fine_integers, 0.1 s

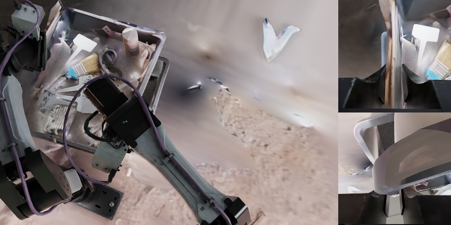R 213 165 224, 6 22 -97, -1 98 22, 16. L 283 446 203, 71 7 -70, 8 -100 -2, 26. Camera 53 -5 1076, 23 10 -97, 39 -92 0
21335,16509,22448,-58,30655,3341,1569,28316,44590,20291,-28541,-1011,-11996,2645

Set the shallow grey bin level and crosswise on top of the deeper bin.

21344,16683,22842,-146,30552,3482,0,29354,45159,21646,-27742,-141,-12779,0
